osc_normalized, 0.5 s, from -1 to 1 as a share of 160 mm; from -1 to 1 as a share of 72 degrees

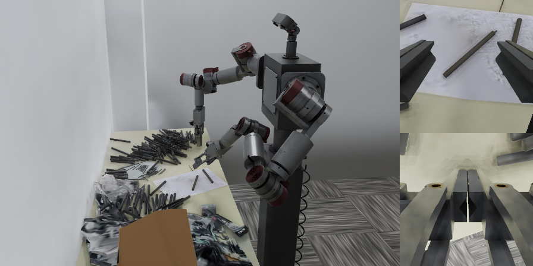R 299 -376 29, 0 -1 -100, -39 -92 1, 1. L 339 104 121, 37 -61 -71, -86 -52 0, 58. Camera 516 1714 856, -10 -93 -34, -99 11 0

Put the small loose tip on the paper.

[0.084, 0.091, 0.020, 0.015, -0.010, -0.023, 1.00, 0.000, 0.000, 0.000, 0.000, 0.000, 0.000, -0.44]
